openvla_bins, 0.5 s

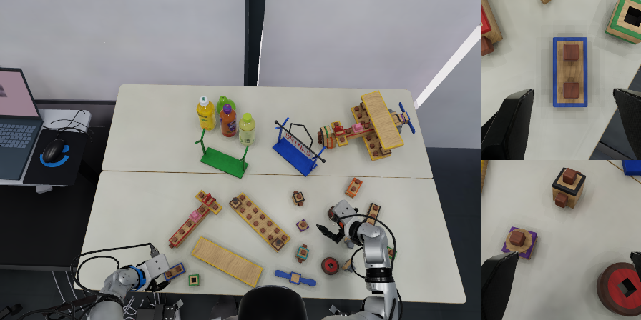R 273 178 991, -52 -19 83, 72 -62 30, 82. L -225 336 941, 46 17 87, 47 79 -40, 54. Camera 1048, -2 -44 -90

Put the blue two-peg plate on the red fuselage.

128 128 128 128 128 128 254 133 132 141 128 128 129 166
